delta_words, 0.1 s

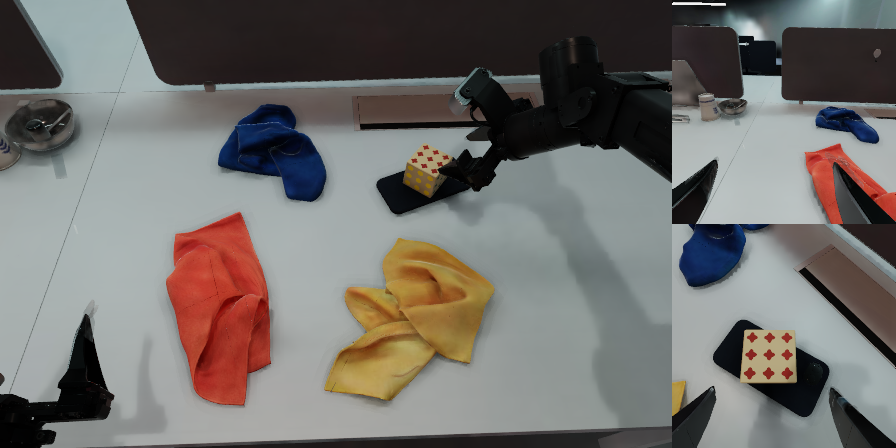R 188 492 460, -54 74 41, 60 0 80, 87. L -292 418 153, -5 -1 100, 100 -1 5, 88. Camera 593, 0 83 56, 100 0 0

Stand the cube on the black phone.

R right 7 up 8 near 11 tipnear 1 open 1 L right 0
